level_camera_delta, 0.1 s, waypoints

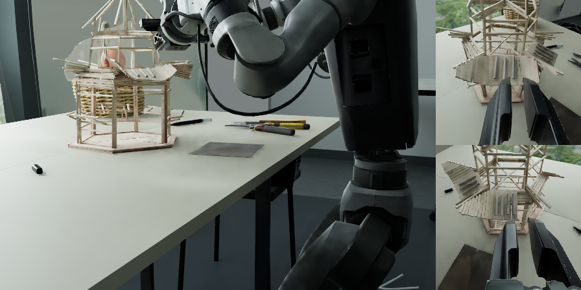R -5 -4 1111, -92 40 -1, -2 -1 100, 11. L -98 -3 950, -39 31 87, 91 0 41, 11. Camera 199, 0 18 98, 100 0 0

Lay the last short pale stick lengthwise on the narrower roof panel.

R500504498497500499499 L500499500500500500499
